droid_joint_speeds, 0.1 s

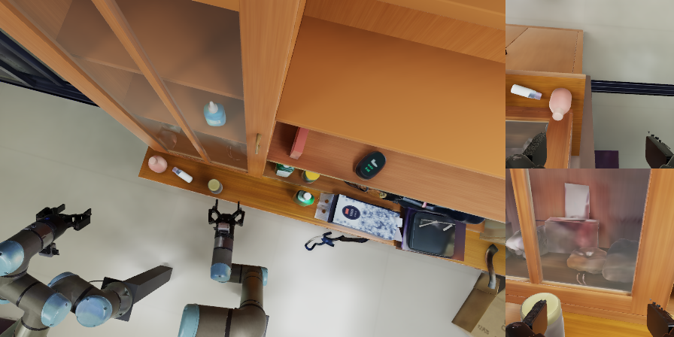R joints 96 -68 142 -232 -87 179, 530 -102 578, 91 14 -38, 16 -99 0, 87. L joints 73 -126 111 -103 -81 -15, 376 374 830, 48 3 -88, -3 100 1, 88. Camera 444 -223 1919, 18 4 -98, 22 -98 0

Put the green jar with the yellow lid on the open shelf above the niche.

[0.40, 0.66, -0.09, -0.50, -0.26, 0.11, 0.00, 0.00, 0.00, 0.00, 0.00, 0.00, 0.00, 0.00]
